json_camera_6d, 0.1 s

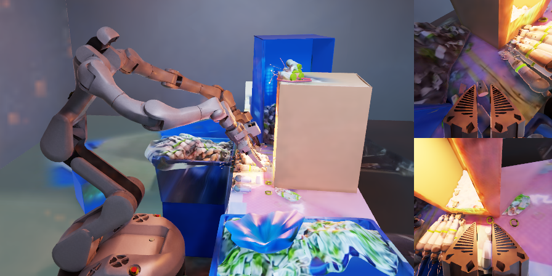R 248 114 1840, 56 69 46, 3 54 -84, 42. L 284 48 2268, 54 84 1, -69 45 -58, 40. Camera 850, 0 -94 -34
{"right": {"position": [0.248, 0.114, 1.840], "rotation": [0.825, -0.491, -0.279, 0.034, 0.536, -0.843], "gripper": 0.042}, "left": {"position": [0.284, 0.048, 2.268], "rotation": [0.491, -0.301, -0.818, -0.685, 0.446, -0.576], "gripper": 0.040}}

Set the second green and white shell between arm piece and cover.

{"right": {"position": [0.248, 0.114, 1.840], "rotation": [0.826, -0.490, -0.280, 0.032, 0.536, -0.844], "gripper": 0.044}, "left": {"position": [0.284, 0.048, 2.268], "rotation": [0.491, -0.301, -0.818, -0.685, 0.446, -0.576], "gripper": 0.034}}
